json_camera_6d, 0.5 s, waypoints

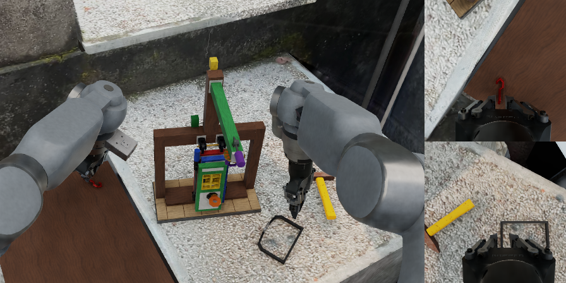R 193 160 1025, 7 77 63, -51 57 -64, 22. L -299 87 1100, -27 50 82, -44 69 -57, 18. Camera 869, 7 -72 -69
{"right": {"position": [0.193, 0.160, 1.025], "rotation": [0.855, 0.276, -0.439, -0.514, 0.569, -0.642], "gripper": 0.022}, "left": {"position": [-0.299, 0.087, 1.100], "rotation": [0.853, 0.520, -0.032, -0.443, 0.691, -0.570], "gripper": 0.018}}

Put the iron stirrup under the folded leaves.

{"right": {"position": [0.193, 0.160, 1.025], "rotation": [0.855, 0.277, -0.439, -0.514, 0.568, -0.643], "gripper": 0.021}, "left": {"position": [-0.298, 0.090, 1.105], "rotation": [0.852, 0.523, -0.036, -0.447, 0.690, -0.570], "gripper": 0.018}}
